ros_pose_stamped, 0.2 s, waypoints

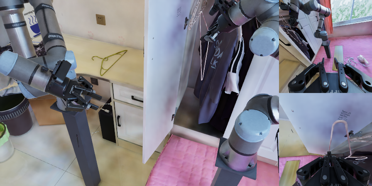R 233 -175 530, 25 60 -76, 96 -9 25, 4. L -218 94 441, 30 -81 -51, -95 -24 -19, 41. Camera -686 -273 974, 70 30 -65, 40 -92 0
right_pose: {position: {x: 0.2326, y: -0.1750, z: 0.5296}, orientation: {x: -0.666, y: -0.661, z: -0.321, w: 0.131}}
right_gripper: {position: 0.0036}
left_pose: {position: {x: -0.2176, y: 0.0943, z: 0.4407}, orientation: {x: 0.655, y: -0.571, z: 0.435, w: 0.237}}
left_gripper: {position: 0.0410}

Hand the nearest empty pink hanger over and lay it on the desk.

right_pose: {position: {x: 0.2208, y: -0.1810, z: 0.5338}, orientation: {x: -0.687, y: -0.650, z: -0.291, w: 0.147}}
right_gripper: {position: 0.0000}
left_pose: {position: {x: -0.2345, y: 0.0911, z: 0.4401}, orientation: {x: 0.628, y: -0.581, z: 0.455, w: 0.248}}
left_gripper: {position: 0.0405}
